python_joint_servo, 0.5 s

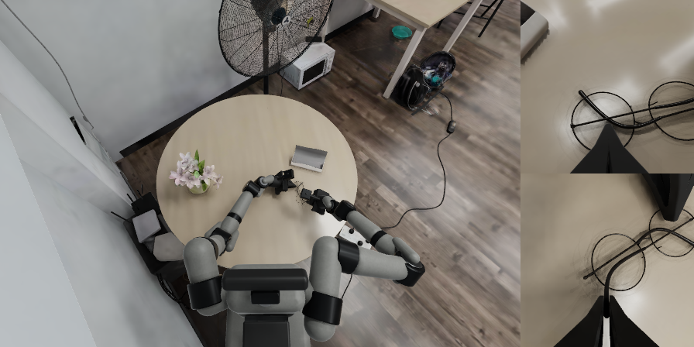R joints -7 74 -29 -124 13 22 -32, 417 -203 28, 34 46 -82, 92 -33 20, 4. L joints -15 -3 -25 -68 -19 5 -62, 507 -139 15, 2 -86 -51, -100 -2 -1, 0. Camera -82 -3 1201, 49 2 -87, 0 -100 -2
right.servo_j([-0.128, 1.300, -0.507, -2.164, 0.228, 0.380, -0.563])
right.gripper.move(0.004)
left.servo_j([-0.261, -0.045, -0.437, -1.191, -0.338, 0.080, -1.089])
left.gripper.move(0.000)

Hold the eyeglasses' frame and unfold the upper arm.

right.servo_j([-0.320, 1.206, -0.482, -2.088, 0.038, 0.271, -0.952])
right.gripper.move(0.018)
left.servo_j([-0.258, -0.042, -0.443, -1.201, -0.336, 0.106, -1.086])
